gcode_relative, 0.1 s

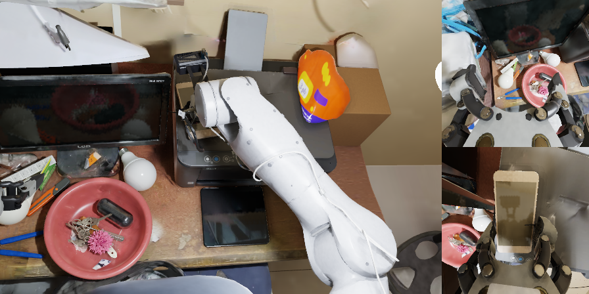R 639 -120 216, 45 7 -89, 22 -97 3, 75. L 461 244 305, 82 -12 -56, -15 -99 -1, 121. Camera 144 5 1037, 44 -18 -88, -8 -98 16

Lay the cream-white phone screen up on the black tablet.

T1 G91 G1 X-9.8 Y-6.8 Z3.0 A-0.1 B-0.1 C3.1 S33.9
